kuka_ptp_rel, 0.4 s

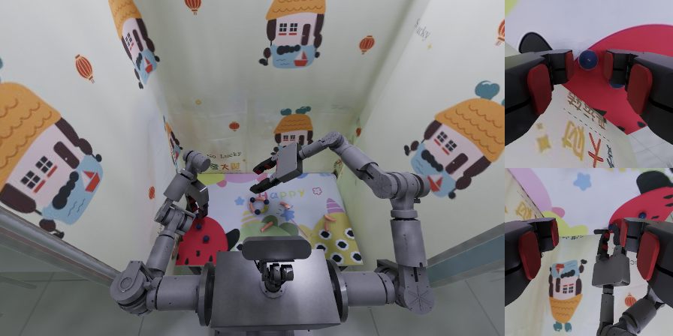R joints 30 91 103 45 33 67 93, 537 27 283, 10 67 -74, -99 15 -1, 106. L joints 9 92 -48 -47 -46 124 9, 477 368 46, -11 9 -99, -72 -70 1, 58. Camera -124 56 1162, 65 -1 -76, -2 -100 0

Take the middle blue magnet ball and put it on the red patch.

R: GRIP(105.7)
L: PTP_REL {A1 2.18, A2 -2.09, A3 1.99, A4 -2.65, A5 -1.79, A6 -1.57, A7 -0.76}
L: GRIP(74.5)
